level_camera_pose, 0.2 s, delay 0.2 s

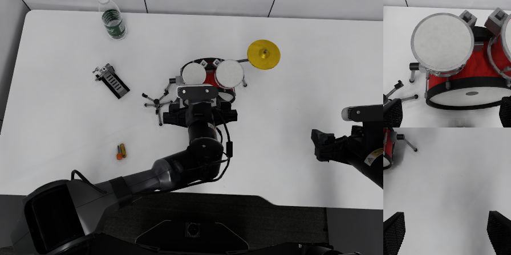R 291 590 150, -7 82 57, 99 2 10, 76. L 16 691 255, -4 67 75, 100 1 5, 88. Camera 864, 0 96 27, 100 0 0
R573648287493582557599502510076 L504673314496567575600501505088

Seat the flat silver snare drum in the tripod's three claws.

R573648287493582557599502510075 L507685307501578563600501497089
